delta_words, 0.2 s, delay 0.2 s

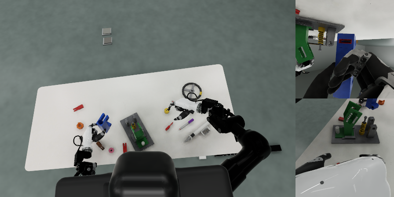R 118 1054 381, -71 58 -39, -48 0 88, 56, tips -35 107 225, -28 177 203, -40 120 159, -60 125 150, -80 130 142. L -274 1100 324, 64 31 70, -75 9 65, 36, tips 36 117 224, 31 171 207, 41 123 159, 61 128 151, 82 135 145. Camera 1224, -1 91 41, 100 2 0

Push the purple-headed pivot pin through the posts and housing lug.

R open 2t500500500i500500500m500500500l500500500 L right 24 up 32 away 17 tipaway 4 cw 7 tipleft 3 close 36i500500500
